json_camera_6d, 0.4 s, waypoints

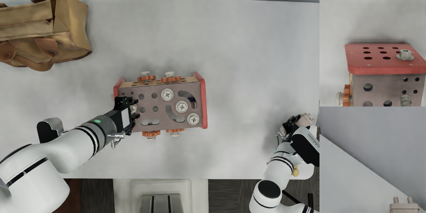R 434 54 810, 60 -48 65, 66 75 -6, 36. L -64 8 644, 32 -26 91, -9 -97 -24, 31. Camera 858, 0 13 -99
{"right": {"position": [0.434, 0.054, 0.810], "rotation": [0.455, -0.464, -0.760, 0.662, 0.747, -0.060], "gripper": 0.036}, "left": {"position": [-0.064, 0.008, 0.644], "rotation": [-0.942, 0.004, 0.336, -0.090, -0.966, -0.242], "gripper": 0.031}}

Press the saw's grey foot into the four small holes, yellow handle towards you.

{"right": {"position": [0.434, 0.053, 0.810], "rotation": [0.455, -0.462, -0.761, 0.661, 0.748, -0.059], "gripper": 0.018}, "left": {"position": [-0.025, 0.009, 0.647], "rotation": [-0.897, 0.139, 0.420, -0.230, -0.958, -0.174], "gripper": 0.018}}
